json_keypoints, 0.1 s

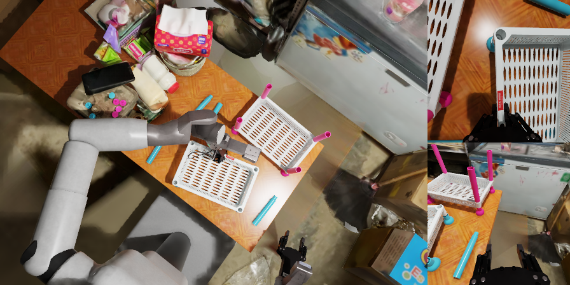R 364 -282 131, 84 19 -50, 22 -97 0, 47. L 449 70 69, -7 -29 -95, -96 -25 14, 12. Camera 346 38 1150, 11 8 -99, 60 -80 0
{"right": {"points": [262.5, -305.6, 190.8, 356.3, -249.8, 130.9, 371.2, -314.7, 130.7]}, "left": {"points": [456.8, 105.0, 183.4, 433.3, 66.3, 71.2, 463.9, 74.2, 66.6]}}

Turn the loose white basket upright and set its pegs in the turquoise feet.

{"right": {"points": [262.6, -305.9, 190.8, 356.4, -249.9, 130.9, 371.3, -315.1, 130.7]}, "left": {"points": [458.0, 104.7, 180.4, 439.9, 68.2, 67.1, 459.0, 73.4, 64.1]}}
